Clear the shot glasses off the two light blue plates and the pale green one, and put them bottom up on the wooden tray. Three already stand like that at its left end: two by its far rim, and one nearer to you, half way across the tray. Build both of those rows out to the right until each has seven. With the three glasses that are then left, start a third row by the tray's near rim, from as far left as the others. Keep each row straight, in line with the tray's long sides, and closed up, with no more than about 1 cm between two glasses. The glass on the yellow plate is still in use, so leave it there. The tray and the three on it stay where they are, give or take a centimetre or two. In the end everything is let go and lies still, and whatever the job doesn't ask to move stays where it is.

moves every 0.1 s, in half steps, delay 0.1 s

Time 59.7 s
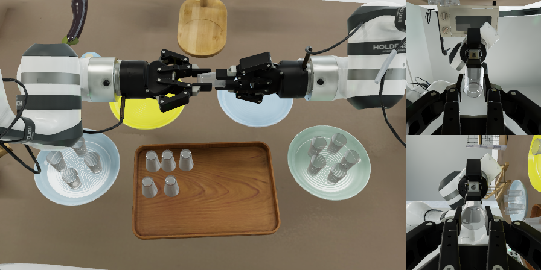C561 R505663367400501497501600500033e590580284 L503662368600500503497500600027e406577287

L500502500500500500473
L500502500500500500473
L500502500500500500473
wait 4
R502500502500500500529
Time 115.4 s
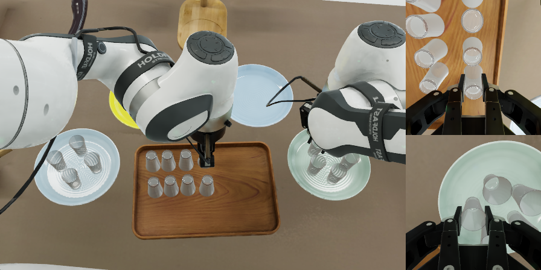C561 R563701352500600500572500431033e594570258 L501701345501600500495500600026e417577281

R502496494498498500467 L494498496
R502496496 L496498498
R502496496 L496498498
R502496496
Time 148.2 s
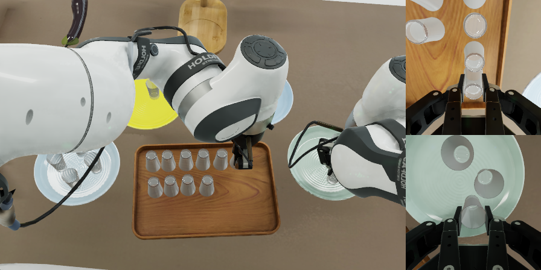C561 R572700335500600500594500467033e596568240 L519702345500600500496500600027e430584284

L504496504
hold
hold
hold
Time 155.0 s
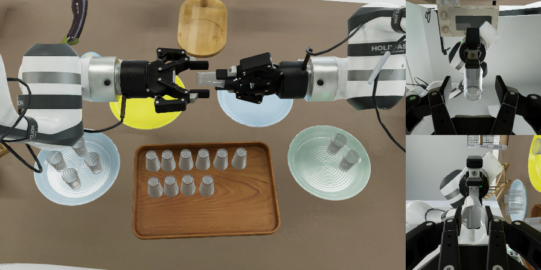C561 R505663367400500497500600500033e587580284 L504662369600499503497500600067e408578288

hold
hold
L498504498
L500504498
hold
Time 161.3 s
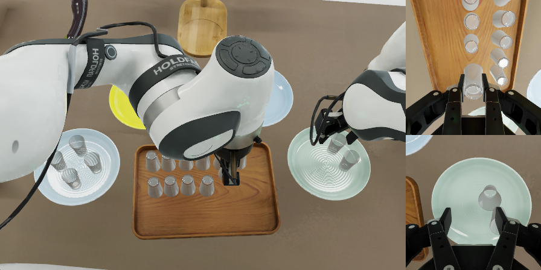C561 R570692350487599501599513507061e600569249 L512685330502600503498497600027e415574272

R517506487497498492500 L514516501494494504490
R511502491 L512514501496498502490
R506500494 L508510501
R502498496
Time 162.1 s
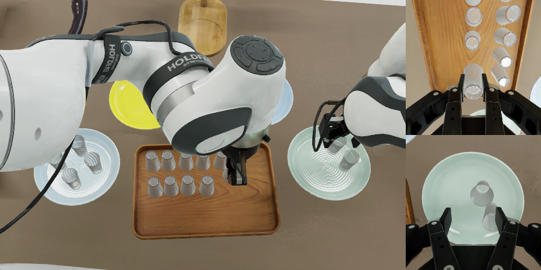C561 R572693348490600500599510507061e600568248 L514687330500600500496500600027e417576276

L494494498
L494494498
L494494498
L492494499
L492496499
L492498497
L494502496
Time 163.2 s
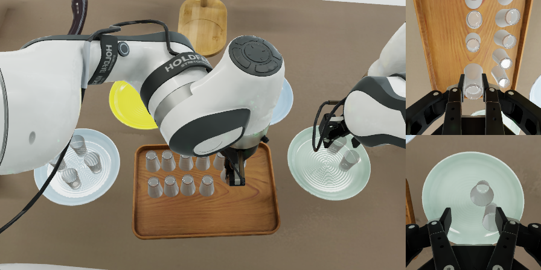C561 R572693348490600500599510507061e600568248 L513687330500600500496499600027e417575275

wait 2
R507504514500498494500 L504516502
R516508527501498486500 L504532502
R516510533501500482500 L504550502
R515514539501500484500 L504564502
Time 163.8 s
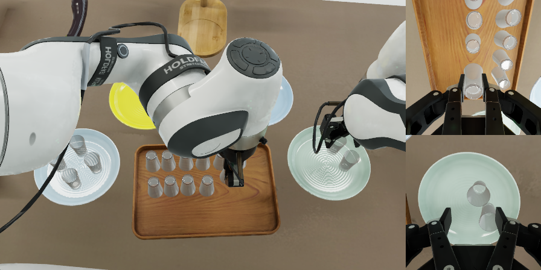C561 R574693349495600501600505508061e600569248 L513689330500600501496499600027e417575275

R508520536499500488500 L508568501
R506528530498500494500 L512570501
R504536526 L514560503
R504542524 L514552503
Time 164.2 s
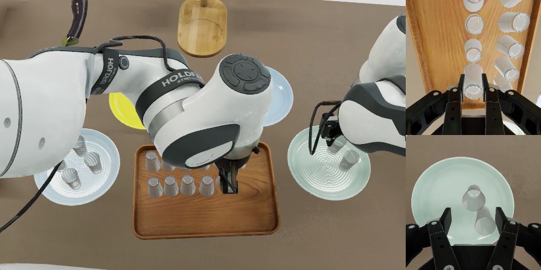C561 R574694350500600500600500508061e599569250 L511696329500600501497499600027e418576276

R502540526 L512540505
R502538526 L510534503
R502530524 L508526503
R501522522 L508520503
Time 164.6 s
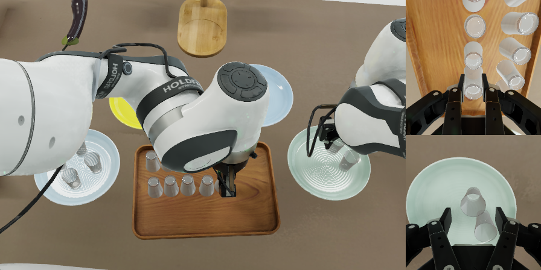C561 R575698351500600500600500508061e598569253 L511699329500600501496499600027e419577278

R501516522 L508518503
R501514522 L508516503
R501512522 L510514503e516506505
R501512522 L510514503e516506503
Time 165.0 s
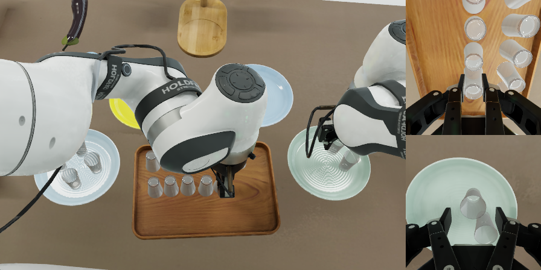C561 R575699351500600500600500508061e598569255 L510700330500600501496499600027e419577278

R501512518 L512512501
R501510514 L514510497
R501506510500498500460 L514508497
R500502506500498500460 L510508499
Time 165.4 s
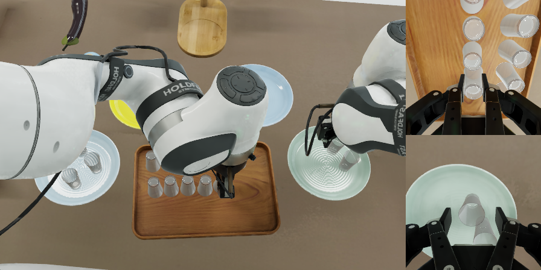C561 R575700353500600500600500507060e597570257 L510701330500600502497498600027e420577277

R500498502500498500460 L510508499
R500496498500498500460 L508506499
R502496496500498500467 L508504501
R502496496500498500467 L508500501
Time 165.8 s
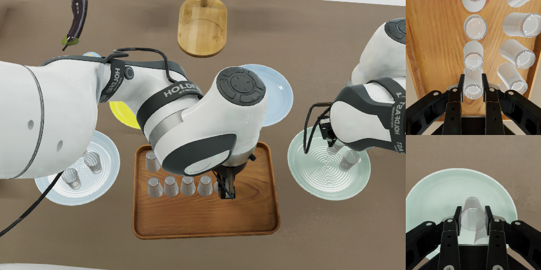C561 R575701354500600500600500508033e597570258 L511702330500600501495499600027e420577278

R502496496500498500467 L506498502
R502496496
R502496496
R502496496
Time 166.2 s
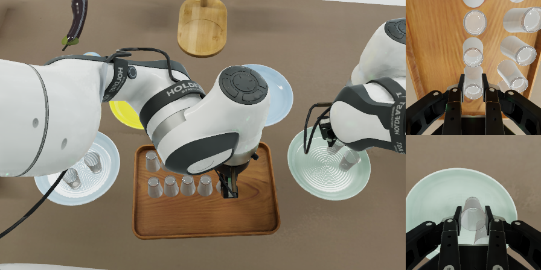C561 R575701354500600500600500508033e597570258 L512702330501600501495499600027e421578278

R502496496 L496498498
R502480496 L496500498498500502524
R502466496 L496500498498500502524
R502436494498502506490 L496488500500500502524
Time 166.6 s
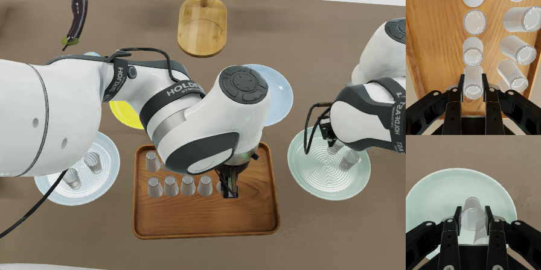C561 R575700354500600500600500508033e597570256 L512702330500600500496500600035e421578278

R500412494499502514490 L498478500500500500515
R498422494499502514490 L498478500
R482414495498502528490 L496462498499500492500
R468412496497502540490 L494446498501500484500
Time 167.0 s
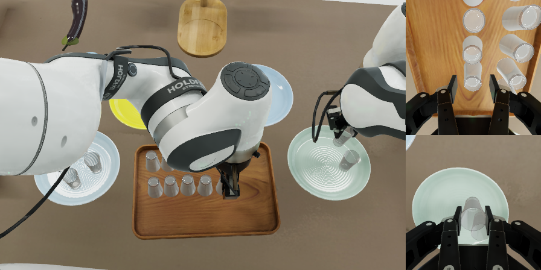C561 R575689354496600501600504509033e599569251 L513700330501600499496501600051e420577278

R446402501495502550490 L490428499504500470500
R430394508495504554490 L486416501507498457500
R405400514496504556490 L474416500509498451517
R383410519496502556490 L464418496511498449517
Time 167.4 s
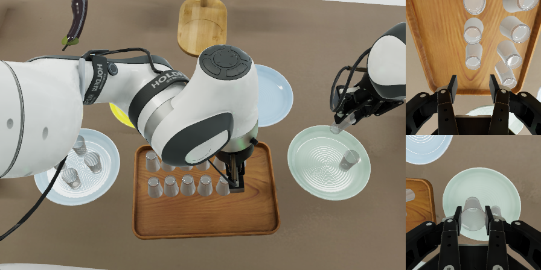C561 R569675356473596499596527507033e601568246 L518690330521598497497504600051e415575273

R377432520495502552490 L452426509511498453516
R381450522495500550490 L445432524511496455500
R403470520495500540490 L446446528510496465500
R411488524494500538490 L445452542510496469500
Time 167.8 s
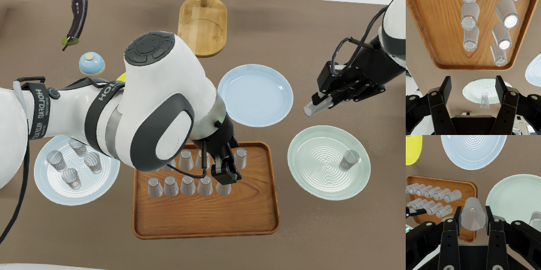C561 R553665357451587499587549507033e602568247 L515680334545589498497503600067e407571265

R414498528494502536490 L447454549508496469500
R412504530494502538490 L449452555508498469500
R410506532494502538490 L442456560506498470500
R410506534494502538490 L436458558506498468500
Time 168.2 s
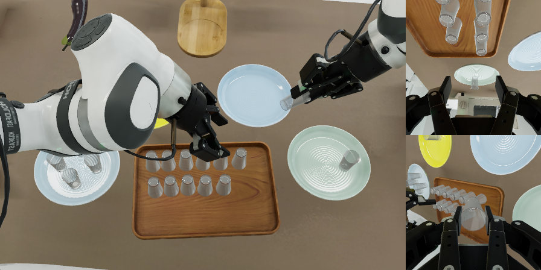C561 R542664359437577498577563507033e601569251 L510674344560580501497501600067e403571263

R410504534494502536490 L433458554504498468500
R410502534494502538490 L431460556504498466500
R408500536494502538490 L433462556502500466500
R412502536494502538490 L435464556502500466500
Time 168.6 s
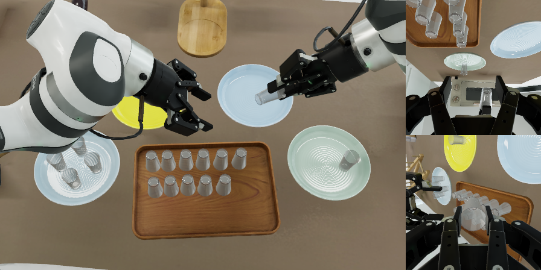C561 R530664362424565497565576506033e598570257 L501669355574567502497501600067e400570265

R406502534495502540490 L445466556502500464500
R400502534495504542490 L458472557503498460500
R414504530496504536490 L473484546502498468500
R420506527496504536490 L493498541502498468500
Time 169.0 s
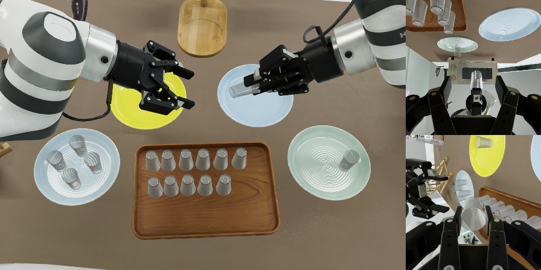C561 R518663364413549496549587504033e594571264 L494662363587550503497499600067e398571267

R425504525496502538490 L508508536500500466500
R437502524496502534490 L514512529498500472500
R447504521496504534490 L519518523498500472500
R455504521496504534490 L523516517498500472500
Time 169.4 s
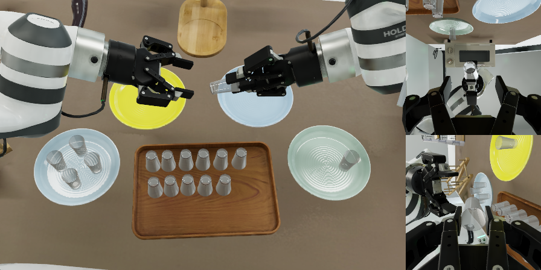C561 R510663365406534496534594503033e591574270 L496661367594533503497499600067e401572273

R461504519496504534490 L525512508498500472500
R473504520498504526490 L514514505499500480500
R483504521498506526490 L510512505499498480500
R487502523498506526490 L510510505499498478500
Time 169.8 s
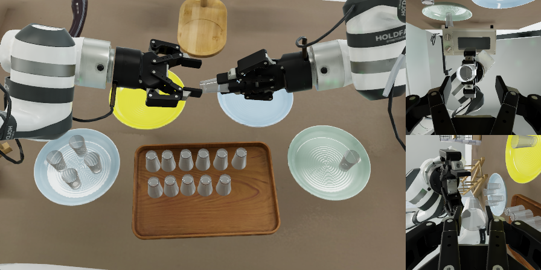C561 R506663365403522495522598502033e590576275 L500661368598519503498499600067e404574279

R489500521498506530490 L512508503498500476500
R491504521498506528490 L508514501497500480500
R493508520496506526490 L508516501497500480500
R493508518496506526490 L508516501497500478500
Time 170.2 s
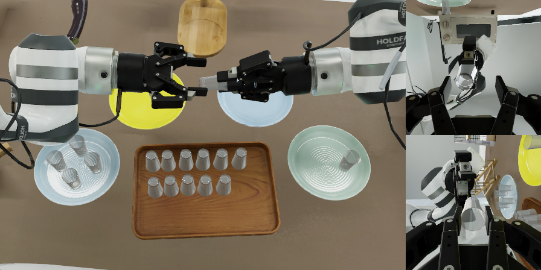C561 R506662365401509495509600502033e589577279 L503661368600506503497498600067e407575283

R491506519497506520490 L504514502497500484500
R491508519499506514490 L500516502495500492500
R491506519499506508490 L498514502
R489502519498506506490 L498510500
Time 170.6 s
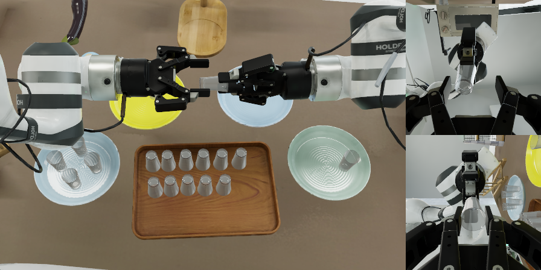C561 R506663365400503495503600501033e588579282 L504661369600499503497498600067e409577286

R489502519498506506490 L496508498
R491502519498506506490 L496510496
R493506514 L496510496
R495508510 L498510494
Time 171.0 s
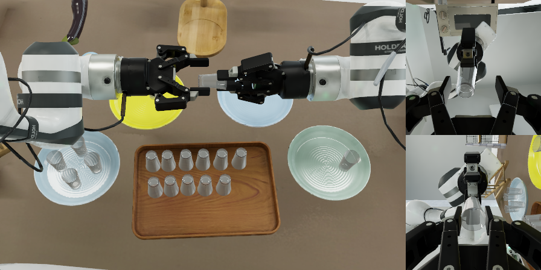C561 R505662367400501498501600500033e588579282 L504661369600499503497498600067e409577287

R496506506 L500508494
R498502504 L500506494
L498502494
L498500494
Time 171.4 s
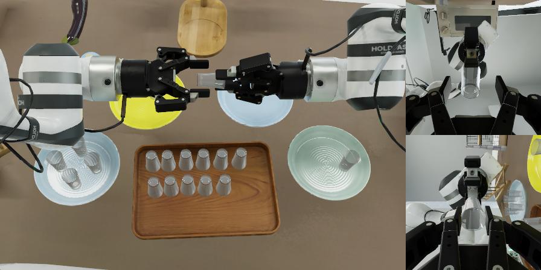C561 R505663368400500498500600500033e587580284 L504662369600499503497500600067e409578287

L498498496
L498498496
L498496498
L498496498
L498496498
L498496498
L498496496
L500496496
L500496496
L500496496
L500496496
L500498496
L498498496
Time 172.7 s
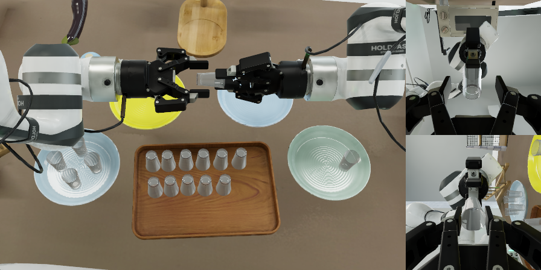C561 R505663368400500498500600500033e587580284 L504662369600499503497500600067e409577287

L498500498
hold
hold
hold
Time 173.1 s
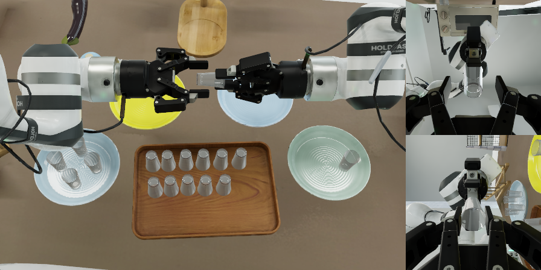C561 R505663368400500498500600500033e587580284 L503662368600499503497500600067e408577287

hold
hold
R502502496
R502502496
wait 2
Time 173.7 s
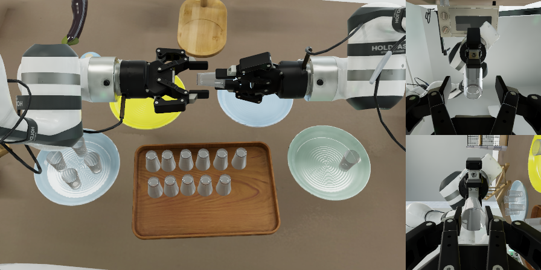C561 R505663367400500498500600500033e588580284 L503662368600500503497500600067e408577287

hold
hold
hold
L502500500500500500460
L502500500500500500460
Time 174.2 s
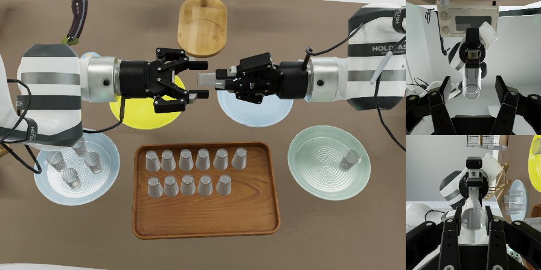C561 R505663367400500498500600500033e588580283 L503662368600500503497500600066e408577287

L502500500500500500460
L502500500500500500460
L502500500500500500467
L500500504500500500473
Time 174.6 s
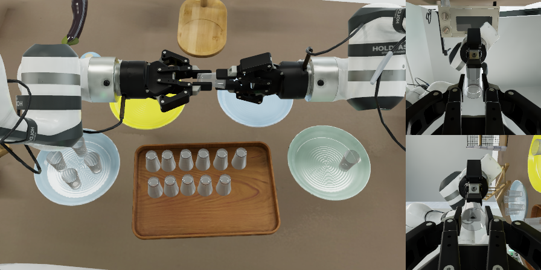C561 R505663367400500498500600500033e588580283 L503662368600500502498500600027e408577287

L500500504500500500473
L500500504500500500473
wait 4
R500500500500498500528
R502500500500498500528
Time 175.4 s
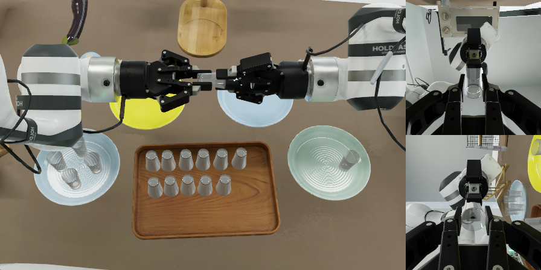C561 R505663367400500498500600500033e588580283 L503662368600500502498500600027e408577287

R508502499499498492528 L490500503501500508490
R514502499501498484521 L480502501499500516490
R528502498500500470509 L471502490500500530490
R542500497499500458500 L466498476499500542490
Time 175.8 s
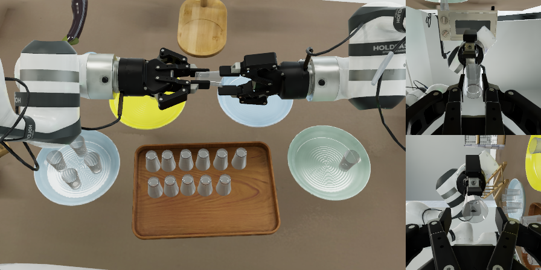C561 R506664367400506497506600501061e589579281 L501664370600507503497501600027e407576284

R557500488501502452500 L479494459499500548490
R569502480501502448500 L492492442499500550490
R580512469501504450500 L515500421499500548490
R586520462501504452500 L528510410499502546490
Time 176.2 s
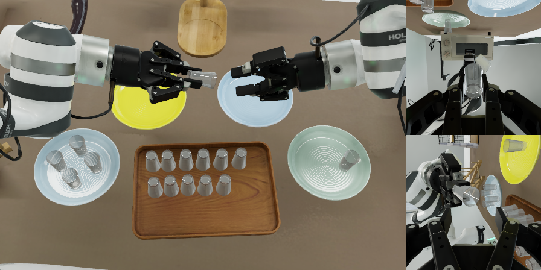C561 R516665366405531496531595502061e592574273 L499663368594534504496500600027e403573275

R570520465500504464500 L527516418498502536490
R568526466500502466500 L529524420498502534490
R572534465500502464500 L527532422498504538490
R564534472500502466500 L523532428498504534490
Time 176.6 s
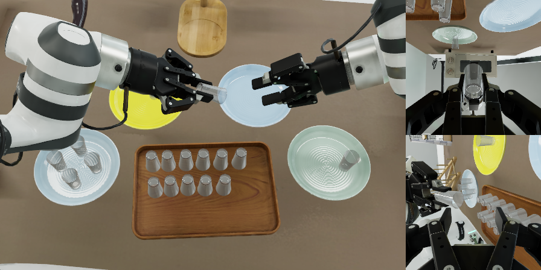C561 R527668361413549497548587502061e596571263 L504665359585552505495500600027e401571267

R568532472500504466500 L527530426498504534490
R574532471502504464500 L529532424496504536490
R568526474500504468500 L523532428496504534490
R574526471502504466500 L525536426496502536490
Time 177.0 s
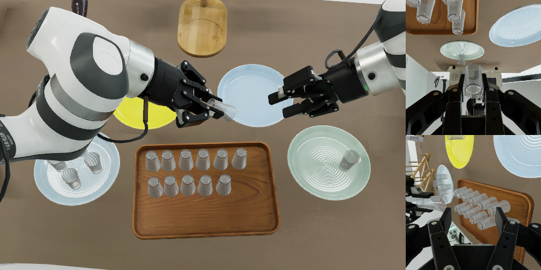C561 R537674357423563497563577503061e599570257 L509667352574567504495500600027e402571265

R580528469502502464500 L527540424496502538490
R572524473502502468500 L522538430496504534490
R572526471502504466500 L525542428496504534490
R576528471502504464500 L525546428496504538490
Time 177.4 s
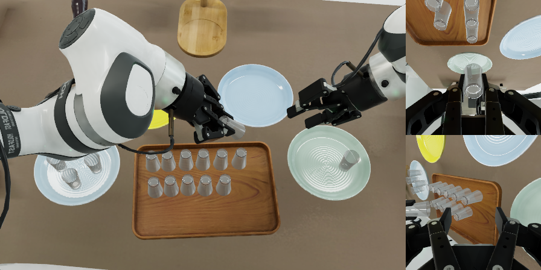C561 R548678353435576497576565503061e601569252 L514670344561579504495499600027e403570263

R566526474502504466500 L522546436496504534490
R570526471502504466500 L528548442496502536490
R576528469504502464500 L531554450495504540490
R568524474504502468500 L530554460492504537490
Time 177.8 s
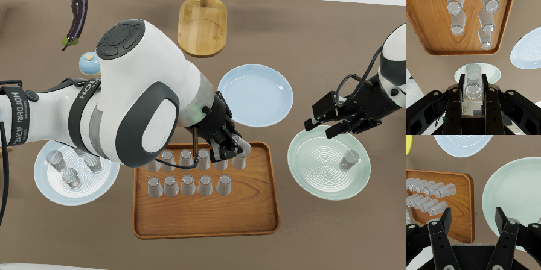C561 R559683349449586497586551503061e602569247 L517673335545589506494496600027e405571262

R570524471504504466500 L530558468490504539490
R570524473504504466500 L525560478489504541490
R567522476504504466500 L521560481489502541490
R559522478504502468500 L519558487488502539490
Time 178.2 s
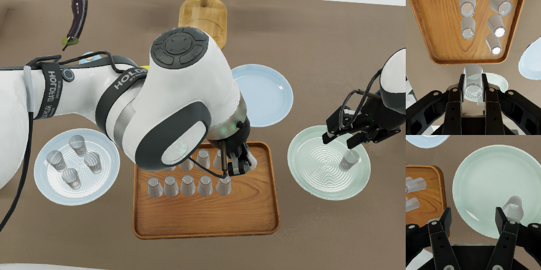C561 R570687345465594498593535503061e603568243 L521677332529596505494496600027e410572266

R549520483504502470500 L515556491490504535490
R539518485502502474500 L509552491490504533490
R531514490503502478500 L507548490492504529490
R528510494503502482500 L505544488492504527490
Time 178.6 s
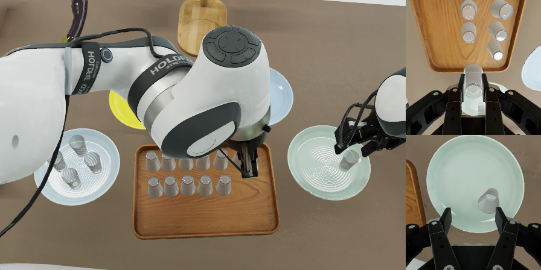C561 R576691342477597498597523504061e602568240 L522680332516599504493497600027e415574272

R524508496505504484500 L503540486492504525490
R524508496505504484500 L499538486491504523490
R522506495505502484500 L499538486493504520490
R522506495503502484500 L497538486493504520490
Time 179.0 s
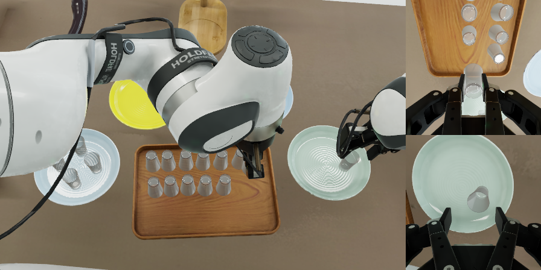C561 R579692341484599498599516503061e601568240 L523682332509600503493497600027e419576275

R518502497503502488500 L495538484493504518490
R512500499503502492500 L495534484493504516490
R508498501504502494500 L495532486493504514490
R508496501504502496500 L495530486493504512490
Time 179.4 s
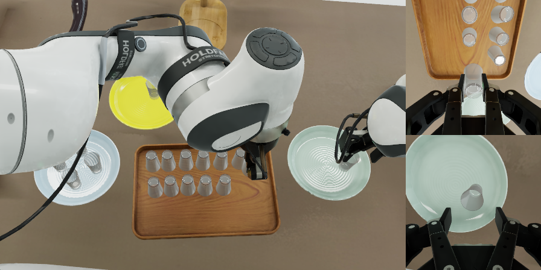C561 R581693340488599498599512504061e601568239 L523683332505600503493497600027e421577276

R506496502 L493530486493504510490
R506496502 L493530486495506510490
R504496502 L495526488495504508490
L499518492496504504490
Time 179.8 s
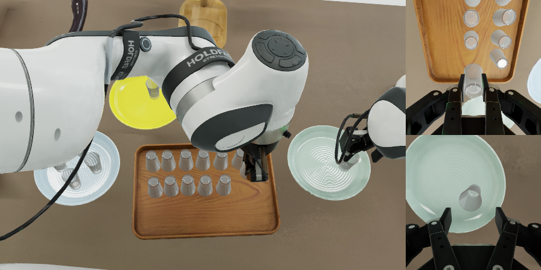C561 R581693340489599499599511503061e600568239 L522685331501600501494499600027e422578277

L502508498
hold
L498496502
L496494500
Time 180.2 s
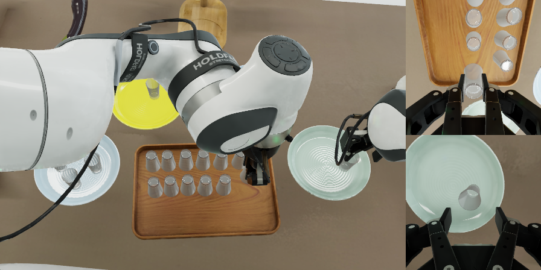C561 R581693340490599500599510503061e600569238 L523687330500600500495500600027e423579278

L496496500
L494496500
L494496500
L494496500
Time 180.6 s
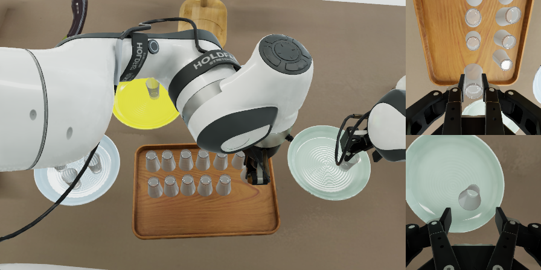C561 R581693340490599500599510503061e600569238 L523687330500600500496500600027e423579278

L494496500
L494496500
L496496498
L496496498
L496498498
L496498498
L496500496
L496502496
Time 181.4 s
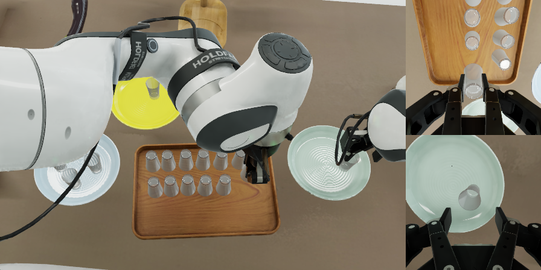C561 R581693340490599500599510503061e600569238 L523686331501600500496500600027e423578278

L496502496
L496502496
hold
hold
